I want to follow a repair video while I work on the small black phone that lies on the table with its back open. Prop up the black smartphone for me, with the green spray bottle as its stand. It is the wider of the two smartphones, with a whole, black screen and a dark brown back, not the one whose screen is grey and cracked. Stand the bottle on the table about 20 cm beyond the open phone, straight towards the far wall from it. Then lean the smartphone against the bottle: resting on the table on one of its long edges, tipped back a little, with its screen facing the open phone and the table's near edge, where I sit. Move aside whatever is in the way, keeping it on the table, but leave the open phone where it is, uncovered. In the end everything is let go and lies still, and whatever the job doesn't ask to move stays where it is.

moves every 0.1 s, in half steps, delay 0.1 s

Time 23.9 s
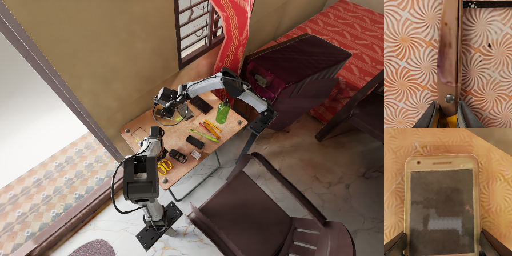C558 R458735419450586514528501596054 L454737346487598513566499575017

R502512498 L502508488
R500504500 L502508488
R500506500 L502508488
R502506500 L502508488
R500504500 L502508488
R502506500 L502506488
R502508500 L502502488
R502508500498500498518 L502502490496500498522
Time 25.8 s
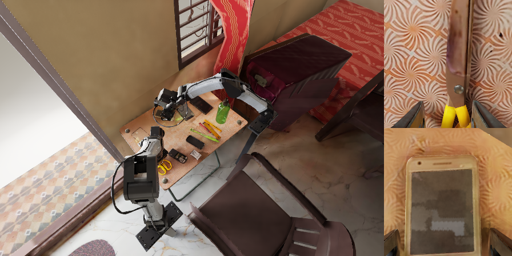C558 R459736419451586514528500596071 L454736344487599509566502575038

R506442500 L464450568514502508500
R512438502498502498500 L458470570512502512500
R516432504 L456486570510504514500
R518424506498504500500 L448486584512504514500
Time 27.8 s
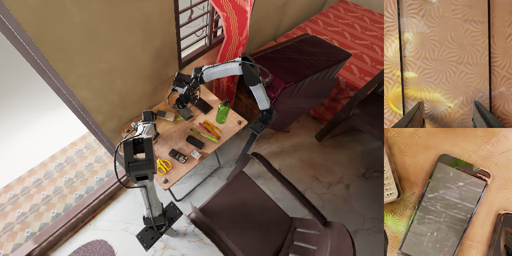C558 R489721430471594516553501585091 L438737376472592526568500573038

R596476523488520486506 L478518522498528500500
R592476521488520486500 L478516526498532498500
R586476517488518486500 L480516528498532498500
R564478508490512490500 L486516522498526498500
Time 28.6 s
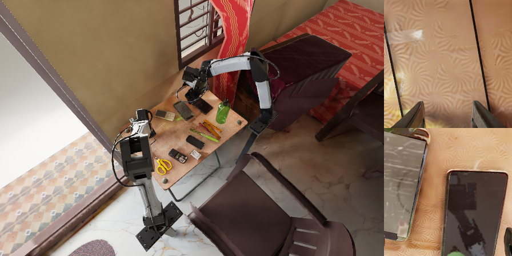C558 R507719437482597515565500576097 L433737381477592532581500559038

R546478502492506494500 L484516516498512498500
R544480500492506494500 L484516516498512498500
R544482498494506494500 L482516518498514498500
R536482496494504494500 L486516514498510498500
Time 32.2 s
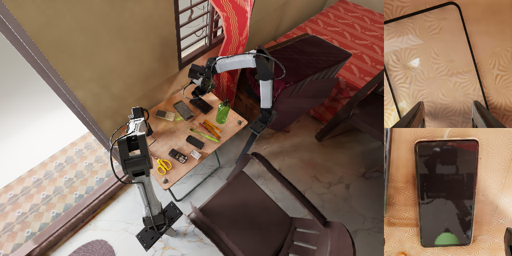C558 R517719438489599512570499572097 L430737384481593532586500551038

R486588506500504504500 L530414516514512500500
R480586508500504504500 L548404524524516502509
R482582508 L562400530532520502509
R482564508502502506500 L580412530536524502509
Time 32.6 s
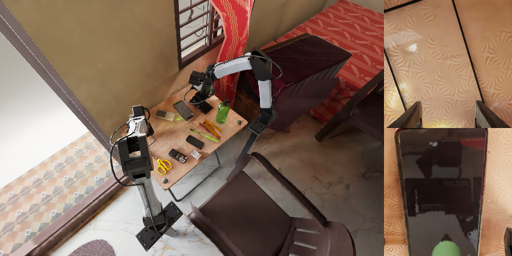C558 R518732438490599511571499570097 L435731382483593532588500547047

R482550508502502506500 L586426535538526502505
R484540506 L588434539542526502508
R486536506 L590434543544528500505
R492532504 L564432544542520500500
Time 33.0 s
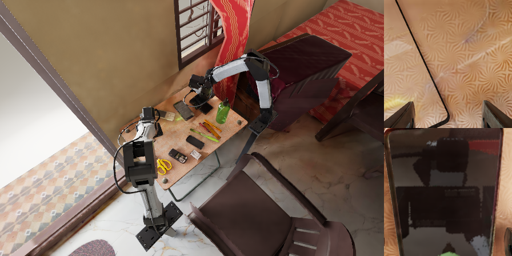C558 R516736438488599512571501570097 L450730381489590542594496535056

R494532502 L564426548544520500505
R496532502 L570424550546522500505
R496530502 L558428542540518500500
R498530502 L570426542542520500505
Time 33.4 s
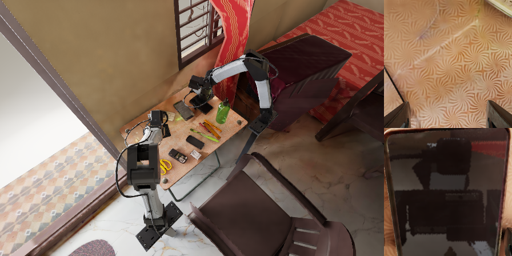C558 R516738438487598512572501570097 L460728383493586551596493525060

R498530502 L576422544546522498505
R498530502 L560426540540518498500
R498530502 L570424542542520498505
R498532502 L576420544546522498505
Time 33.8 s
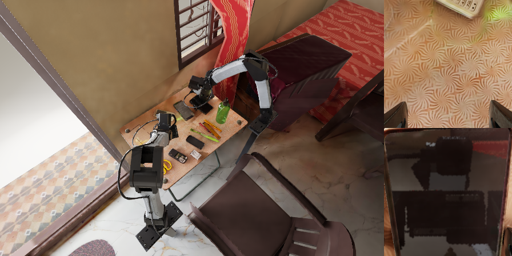C558 R516738438487598512572501570097 L470727384498581559598490516067

R498532502 L562424538542518498500
R498532502500500498460 L572422538542522498505
R498530502500500498460 L580416542546522496505
R498530500500498498460 L566418538542518496500
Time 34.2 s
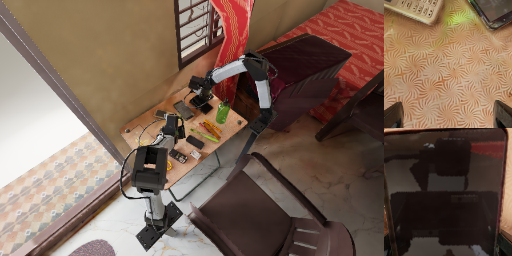C558 R516738439487598513572500570078 L478726385504576565599490507073

R496526498498498498460 L574418536544520496505
R496524498498498498460 L580414536546522494505
R496524498498498498460 L566418534542518496500
R496516498 L576418534542522494506
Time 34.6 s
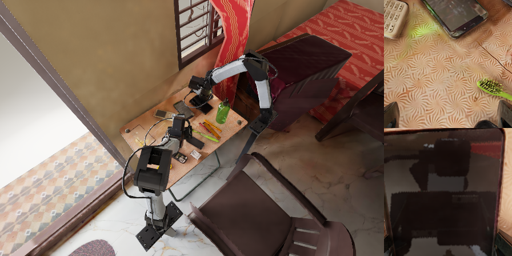C558 R516738439487598513572500569077 L489725386510570571599489496079

R496506498 L582420534544522494506
R496506498 L566428532540518494500
R498482498 L576434528540520496505
R498460498 L582440528540522496505
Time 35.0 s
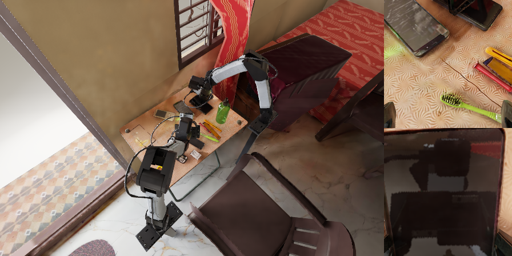C558 R516738439487598513572500569077 L499720388518561577598489485085

R496458498 L568446524534518496500
R492432502500500504490 L576446522536520496505
R484408506502502508490 L582440524538522494505
R482410508502502510490 L568442524534518494500
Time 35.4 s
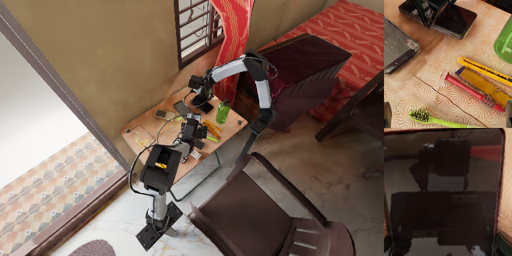C558 R517736438491599511572499570077 L509719389526554580597491475092

R472400516504508518490 L578440524536522494505
R472402518502514522490 L582430526540522492505
R478418516502514518490 L572426528538520492500
R470418520502516524490 L574422528538520490500
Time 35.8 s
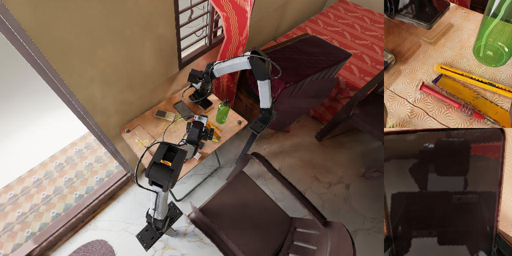C558 R514725440486598511575503566077 L519720389533548581594494465098

R464422522504518526490 L568418528538518490500
R462422524504520528490 L566418528538516490500
R460422524504518530490 L562424524534516490500
R462424522504516528490 L556428522532514490500
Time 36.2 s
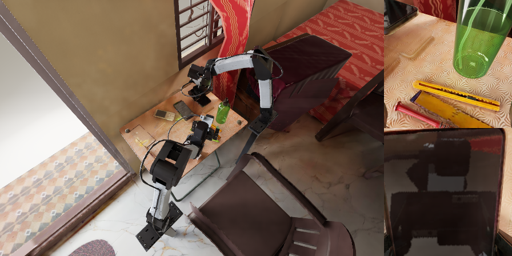C558 R512721441482598512580507560077 L526719391538542582591497460098

R462428520504514528490 L546428522530512490500
R460430520506512528490 L540430520528510490500
R462434518506510526490 L538430518526510490500
R462434518506508526490 L540430518526510490500
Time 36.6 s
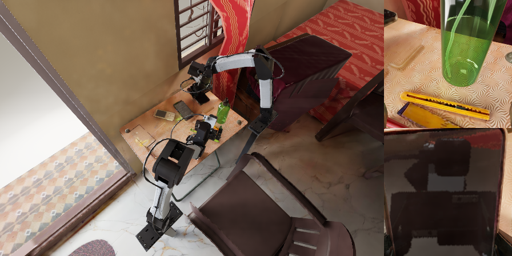C558 R511719443479597512583511555077 L530718391541539583590498456098

R462432518508508526490 L540432518526510490500
R462432518508506526490 L540434516526510490500
R464434516508504524490 L534436516524510490500
R466436516508504524490 L528436516522508490500
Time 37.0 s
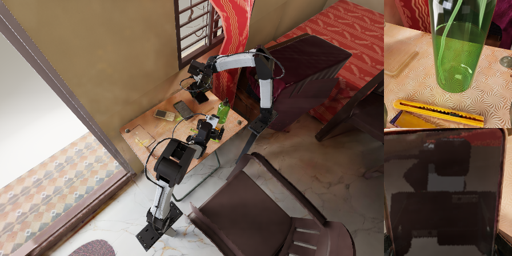C558 R510717443476596513584514552077 L532717392543536583589499454098

R468438516508502522490 L524434516522506490500
R470442514508502520490 L522436516520506490500
R470442514508500520490 L522436516520506490500
R470442514508500520490 L522438516520506490500
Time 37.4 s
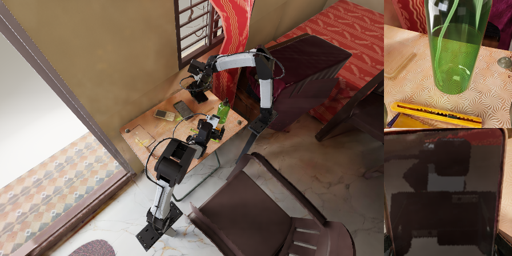C558 R509717444475596513585515551077 L533717392544536582588499453098

R472444514508500520490 L522438514520504490500
R472444514508500520490 L520438514520504492500
R472444514508500520490 L520438514520504492500
R472444512508500520490 L520438514520504492500
R470444512508500520490 L520440516520504490500
R472448512508500518490 L520440516520504490500
R476458510506500514490 L518444514518504492500
R480464508506500512490 L514454510514504494500
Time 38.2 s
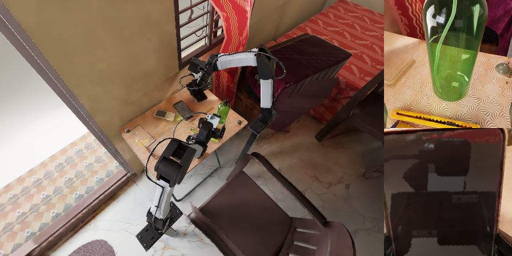C558 R508714444472595514584517551077 L534715393545533583588500453098

R482466508506500512490 L514458508514504494500
R482468508506500512490 L514458508512504494500
R482468508506500512490 L514458508512504492500
R484468508506500512490 L514458508512504492500
R484468508506500512490 L514458508512504492500
R484468508506500510490 L512458508512504492500
R484468508506500510490 L514458508512504492500
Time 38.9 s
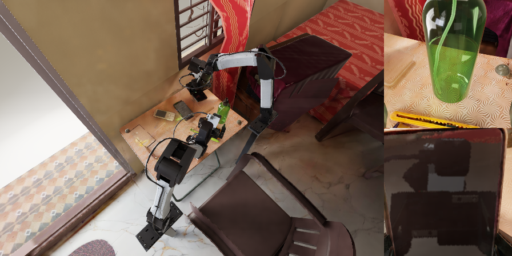C558 R508713444472595514584517551077 L534714393545532583588500452098

R484468508506500510490 L512462508512502494500
R484468508506500510490 L510466506510502494500
R484468508506500510490 L508468506510502494500
R486470508504500510490 L508468506510502496500
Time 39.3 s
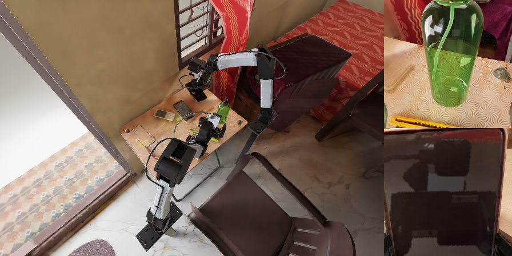C558 R507712444471594515584518551077 L535713393546531583588500452098

R490478506504500508490 L508468506510502496500
R494488504 L508470506510502496500
R496496504 L508470506510502496500
R496498504 L508470506510502496500
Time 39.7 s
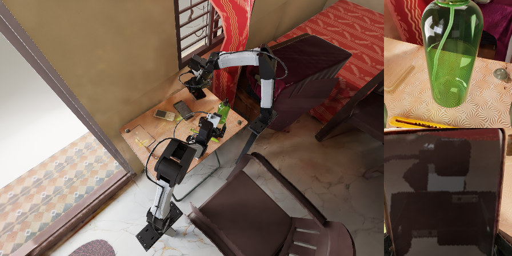C558 R506710445468593516584520551077 L535713393546531583588500452098

R496498504 L508470506508502496500
R496498504 L508470506508502496500
R496498504 L506474504508502496500
R496498504 L506476502506502496500
